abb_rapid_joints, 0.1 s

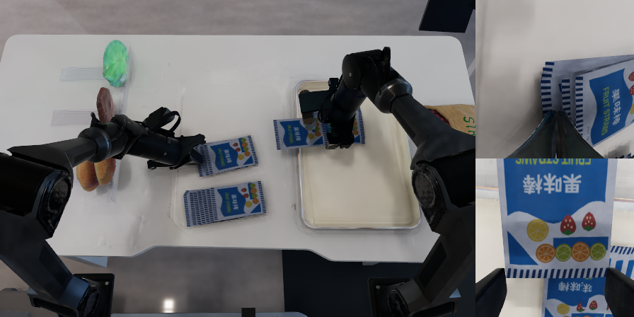R joints 16 112 -81 5 65 -80, 354 -183 69, -4 9 -100, 100 8 -3, 72. L joints -16 107 -48 -65 34 27, 301 107 19, 12 -56 -82, 18 -80 57, 0. Camera -25 -1 857, 36 2 -93, 1 -100 -1
T_ROB_R: MoveAbsJ [15.9,111.6,-80.8,5.0,64.6,-80.3], vmax, fine, tool0;
T_ROB_R: g_MoveTo 71.6;
T_ROB_L: MoveAbsJ [-16.0,107.0,-47.6,-64.6,34.4,27.0], vmax, fine, tool0;
T_ROB_L: g_MoveTo 0.0;

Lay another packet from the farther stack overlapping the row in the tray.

T_ROB_R: MoveAbsJ [9.9,110.3,-78.7,3.3,63.9,-84.3], vmax, fine, tool0;
T_ROB_R: g_MoveTo 66.0;
T_ROB_L: MoveAbsJ [-16.5,107.2,-48.1,-62.1,34.4,24.7], vmax, fine, tool0;
